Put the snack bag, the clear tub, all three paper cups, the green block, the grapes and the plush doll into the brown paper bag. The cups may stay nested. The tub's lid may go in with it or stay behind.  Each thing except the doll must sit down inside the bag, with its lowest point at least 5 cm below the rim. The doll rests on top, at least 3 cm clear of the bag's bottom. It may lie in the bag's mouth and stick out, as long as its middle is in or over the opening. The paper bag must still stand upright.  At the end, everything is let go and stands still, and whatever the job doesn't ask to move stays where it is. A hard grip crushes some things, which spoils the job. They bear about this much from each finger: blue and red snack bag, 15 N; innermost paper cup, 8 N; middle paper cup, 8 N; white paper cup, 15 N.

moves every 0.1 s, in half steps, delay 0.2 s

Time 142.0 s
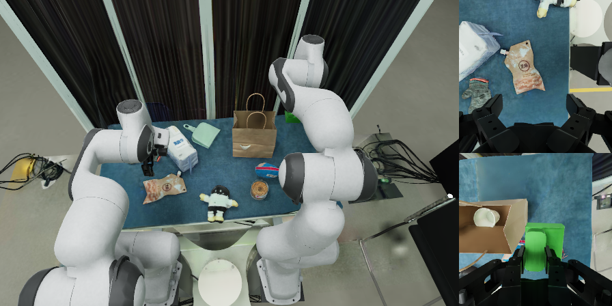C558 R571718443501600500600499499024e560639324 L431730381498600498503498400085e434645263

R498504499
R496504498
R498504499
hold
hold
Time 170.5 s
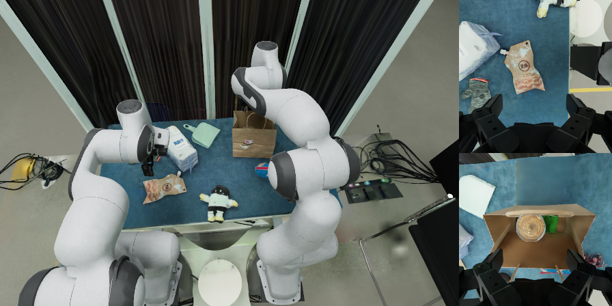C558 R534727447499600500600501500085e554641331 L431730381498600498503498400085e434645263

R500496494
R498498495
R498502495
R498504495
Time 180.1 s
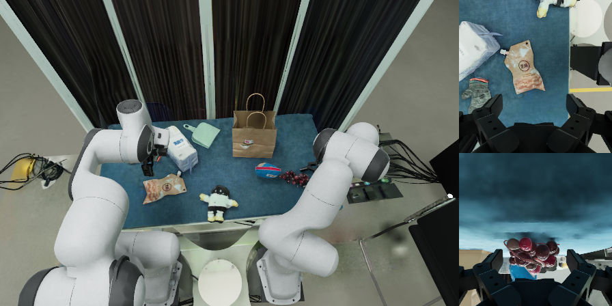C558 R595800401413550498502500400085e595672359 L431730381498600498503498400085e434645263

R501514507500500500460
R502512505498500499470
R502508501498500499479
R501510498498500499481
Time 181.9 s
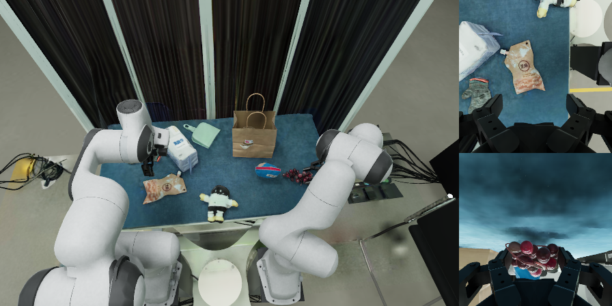C558 R601798404415553500503505400061e596670357 L431730381498600498503498400085e434645263

R507362477538476470490
R497362475539474468490
R484368481539472468490
R476374484539470468490
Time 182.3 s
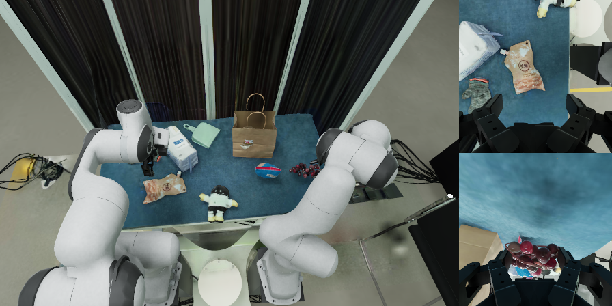C558 R607783406422563502514521403061e591659349 L431730381498600498503498400085e434645263

R465382490537470468490
R458388496537468468490
R449394503535468467490
R442396509533466466490
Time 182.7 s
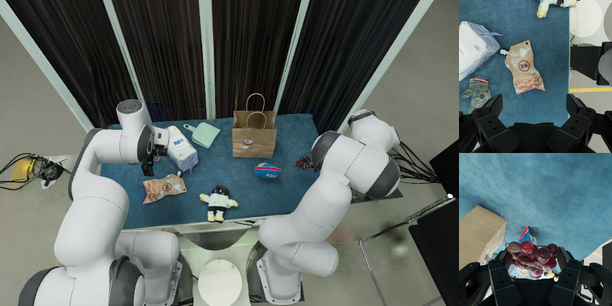C558 R607767409433574506531535412061e582648337 L431730381498600498503498400085e434645263

R436400513531466465490
R433404516531464467490
R430406517529464466490
R432410518529462466490
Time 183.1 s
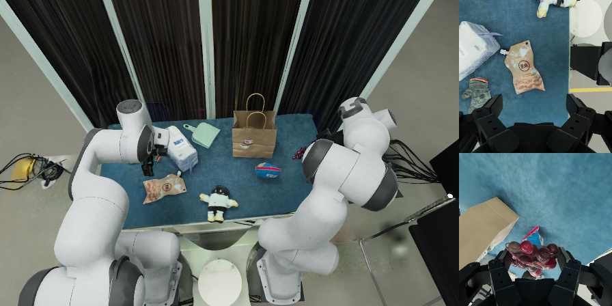C558 R602753416445583509550542424061e573642327 L431730381498600498503498400085e434645263

R435410517527462466490
R437412518525462465490
R440412519523462464490
R440414519523462464490
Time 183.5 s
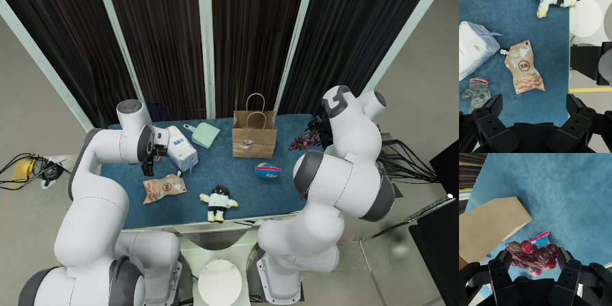C558 R594740424458590513569541441061e567638318 L431730381498600498503498400085e434645263

R444414521521460463490
R447412524519460464490
R448412526517460464490
R452412528515460463490
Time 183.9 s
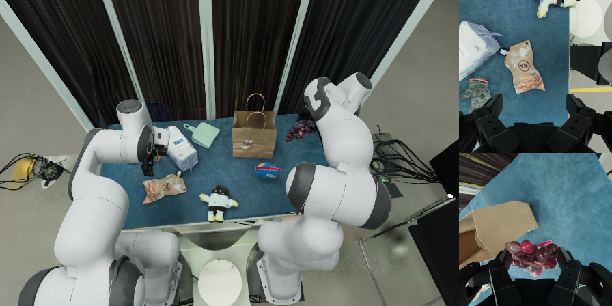C558 R585728431472594517585533459061e562637312 L431730381498600498503498400085e434645263

R453412531513460462490
R453412531511460461490
R459418527511462463490
R464426524507466466490
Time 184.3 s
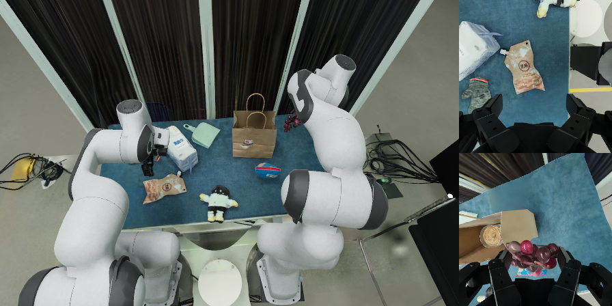C558 R578716438486597521596518479061e559637310 L431730381498600498503498400085e434645263

R476442512504474474490
R485456505502480479490
R496474494499486487490
R503488486497492492490
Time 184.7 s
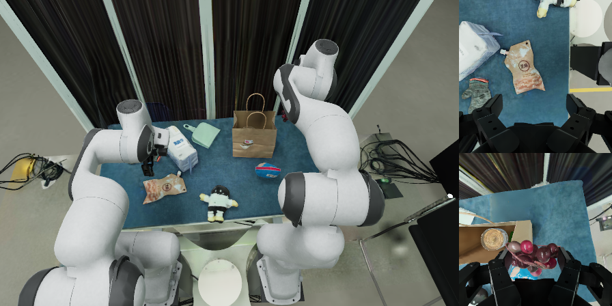C558 R571706445497597526600504494061e558637310 L431730381498600498503498400085e434645263

R505494483495494496490
R506498481495496496490
R506496481495496496490
R506496481495498496490
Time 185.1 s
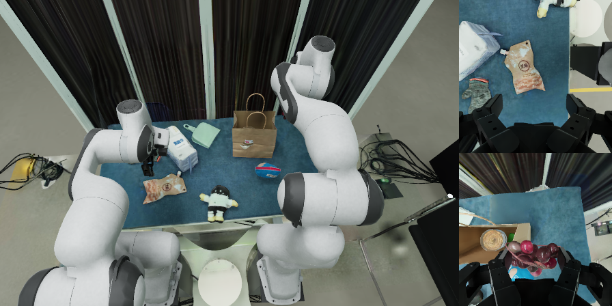C558 R570704446499596527600501498061e558637310 L431730381498600498503498400085e434645263

R503496482
R502494484
R501494487
R500494489
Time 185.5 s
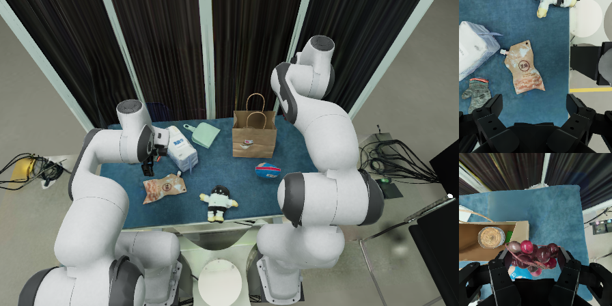C558 R571704445501597525600500499061e558637310 L431730381498600498503498400085e434645263

R500496494
R500500496
R499504497
R499506497
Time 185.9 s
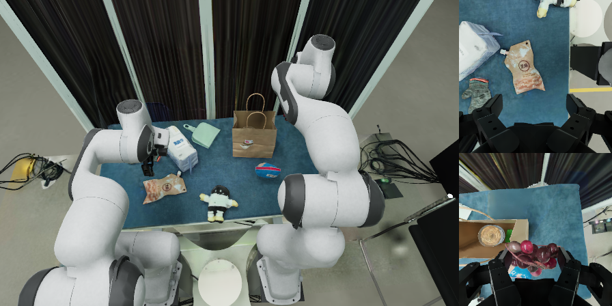C558 R571703444501597525600499499061e558637309 L431730381498600498503498400085e434645263

R499506497
R501504498
hold
hold
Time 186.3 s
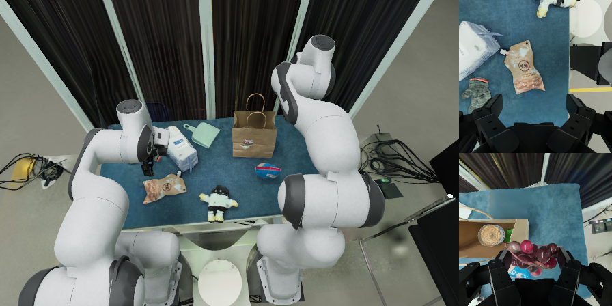C558 R571703443501597524600499499061e558637309 L431730381498600498503498400085e434645263

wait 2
R483500506
R467500512503500497490
R440500519506500496490
R418500527507502492490
R419502525507502492490
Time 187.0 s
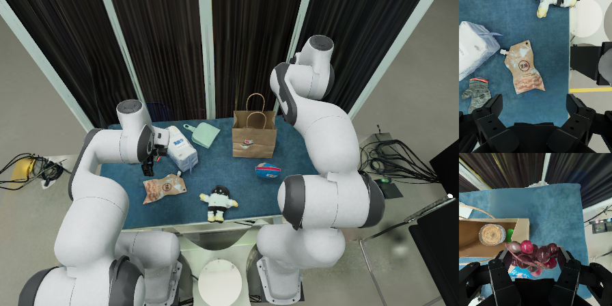C558 R569703444501597525600499500061e557637309 L431730381498600498503498400085e434645263

R415508528507502492490
R414512530509502493490
R420516532509502493490
R424536534509502489490
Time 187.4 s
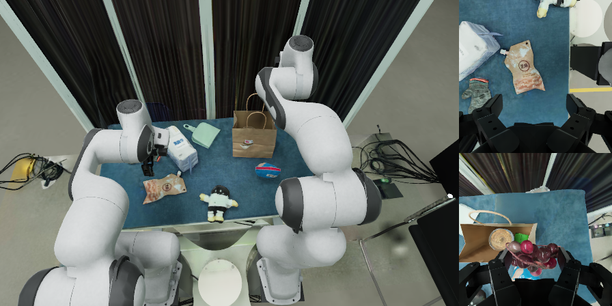C558 R557703446505596528600495500061e556637309 L431730381498600498503498400085e434645263

R430558534508502486490
R449554531507502488490
R468572526506502490490
R484582524505502487490
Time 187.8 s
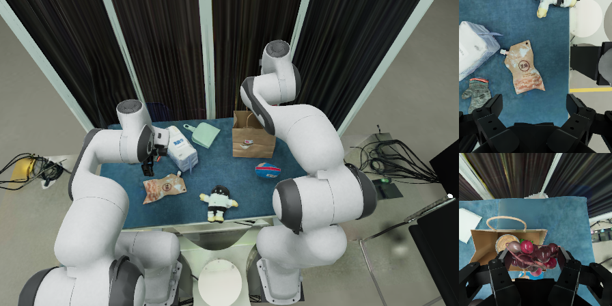C558 R546707449511594532599488500061e555637310 L431730381498600498503498400085e434645263

R492590520506502485490
R493600517506502485490
R491604516506502485490
R494604515506502485490
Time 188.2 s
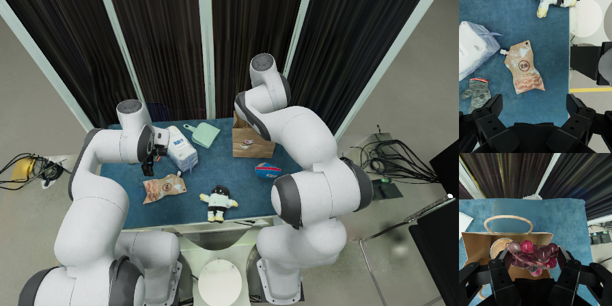C558 R544718450519592535598480500061e554637314 L431730381498600498503498400085e434645263

R497604514505502483490
R498604514504502480490
R498594514503502482490
R498592516502502484490
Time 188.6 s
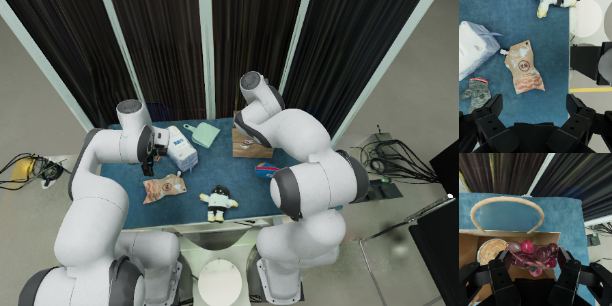C558 R544732450529588537595469500061e554638320 L431730381498600498503498400085e434645263

R498584516502502484490
R498576516502502486490
R496556516501502492490
R497548514502504494490
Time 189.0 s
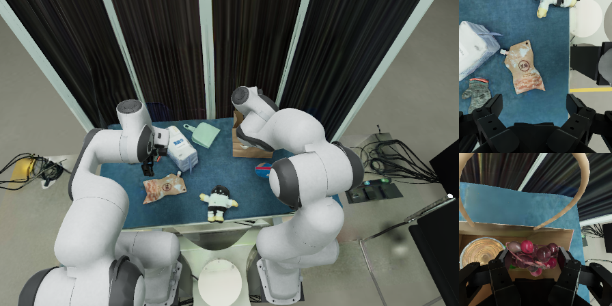C558 R545745451538584538591458500061e554640327 L431730381498600498503498400085e434645263

R498540514
R500536515502504496490
R500534515
R498528514
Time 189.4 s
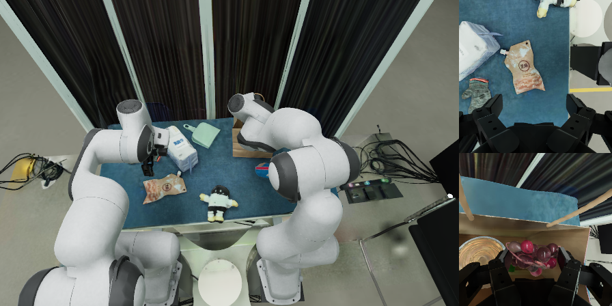C558 R545751451542582538589455500061e554642331 L431730381498600498503498400085e434645263

R500526515
R500524517
R500526517503504499490
R500528517
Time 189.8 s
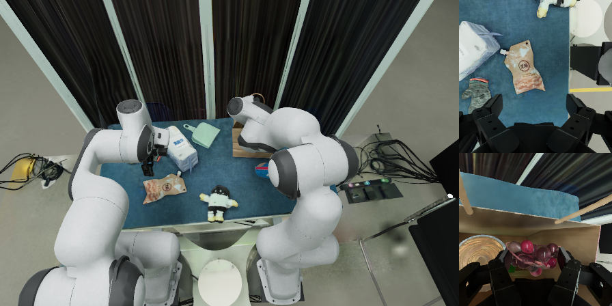C558 R545755451543582538589454501061e554643333 L431730381498600498503498400085e434645263

R500524517
R500518517
R500514517
R498514516501502503514
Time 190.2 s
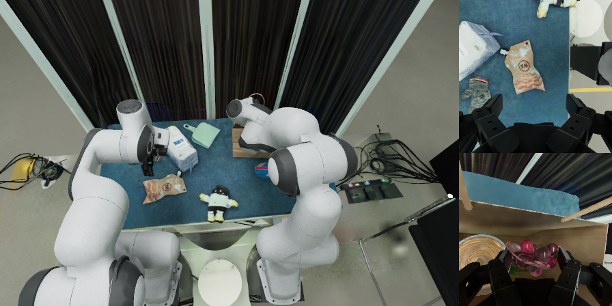C558 R546757451544581539588452500061e554643335 L431730381498600498503498400085e434645263

R498512514501502503509
R497510512499502502509
R497506507
R498502506
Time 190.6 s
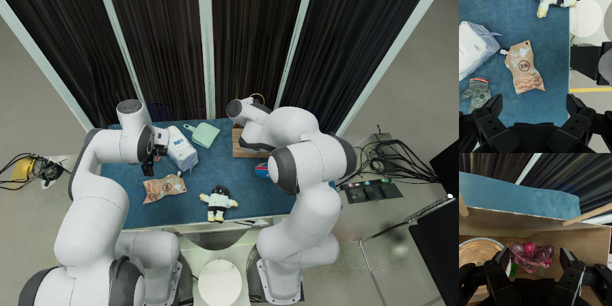C558 R546758452544581538588453499069e554644336 L431730381498600498503498400085e434645263

R498498499
hold
R500498496
R500498496
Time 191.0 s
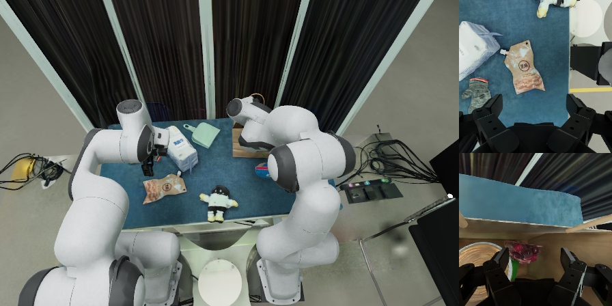C558 R546759453543581538588453499070e555644338 L431730381498600498503498400085e434645263

R500498496
R500498496
R500498496
R500500496
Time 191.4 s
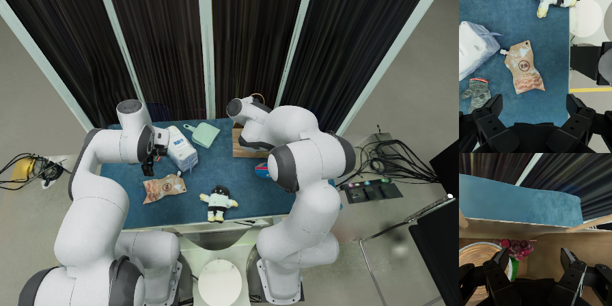C558 R545759453543581538588453499070e555644338 L431730381498600498503498400085e434645263

R500500496
R500500496
R500500496
R500500496
R500498496
R500498496
R500498496
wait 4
R493484491
R485470483
R475438477498500504500
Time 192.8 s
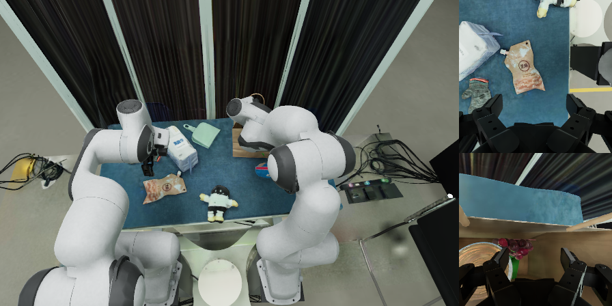C558 R545759453543582538589454499070e554644337 L431730381498600498503498400085e434645263

R470410473495500507500
R475390477489502517500
R483382482483504526500
R491376490476506531500
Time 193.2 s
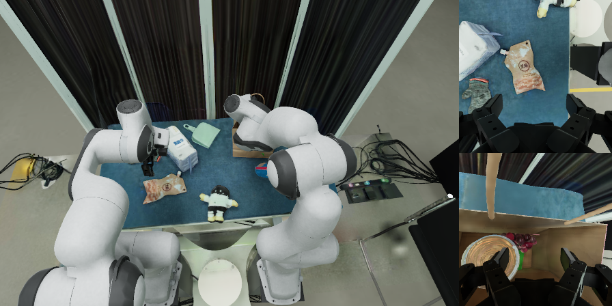C558 R541752450540584535590457500070e553642332 L431730381498600498503498400085e434645263

R494372500472506536500
R495370507472506538500
R495372513471506540500
R503380503472514538515
